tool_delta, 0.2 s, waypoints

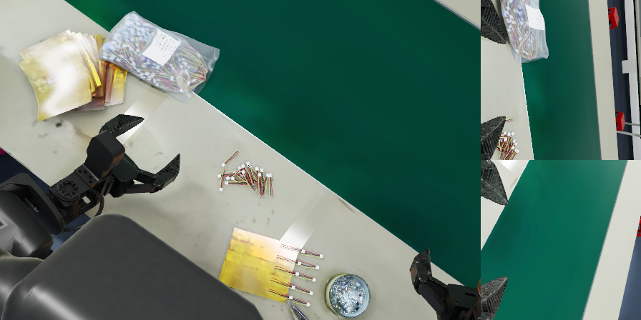R 370 974 43, 16 72 68, 98 -2 -21, 95. L -140 1026 268, 58 54 61, 71 3 -70, 95. Camera 1164, 0 98 21, 100 0 0

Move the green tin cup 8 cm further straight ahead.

R447456493508484488500
